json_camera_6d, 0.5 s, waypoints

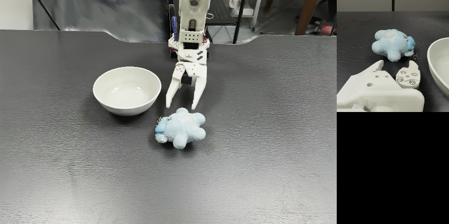R 31 -16 585, -8 90 -44, -100 -7 3, 42. Camera 416, 2 -73 -68
{"arm": {"position": [0.031, -0.016, 0.585], "rotation": [-0.001, -0.440, -0.898, -0.997, -0.068, 0.035], "gripper": 0.042}}

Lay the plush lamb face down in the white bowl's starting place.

{"arm": {"position": [0.029, 0.008, 0.568], "rotation": [0.002, -0.547, -0.837, -0.998, -0.058, 0.036], "gripper": 0.042}}
